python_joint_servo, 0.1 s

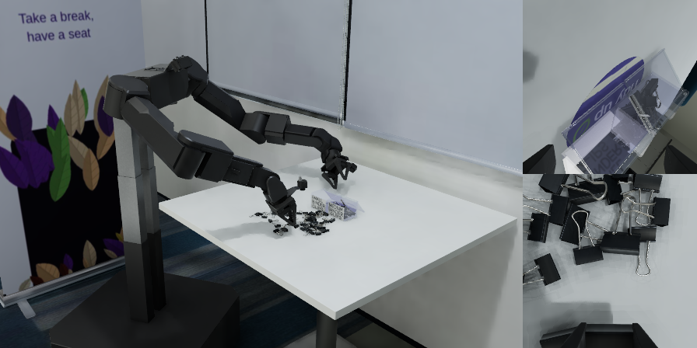R joints -72 31 104 -84 -78 -16 39, 524 -110 46, 38 25 -89, 67 -74 7, 23. L joints 45 -29 -29 49 113 35 -58, 598 263 58, 40 -72 -56, 62 -24 75, 60. Camera 987 -1670 802, -32 88 -34, 94 34 0
right.servo_j([-1.251, 0.543, 1.809, -1.471, -1.369, -0.286, 0.689])
right.gripper.move(0.023)
left.servo_j([0.786, -0.512, -0.498, 0.863, 1.974, 0.615, -1.014])
left.gripper.move(0.060)

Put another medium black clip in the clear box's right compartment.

right.servo_j([-1.275, 0.494, 1.819, -1.437, -1.333, -0.228, 0.677])
right.gripper.move(0.020)
left.gripper.move(0.061)
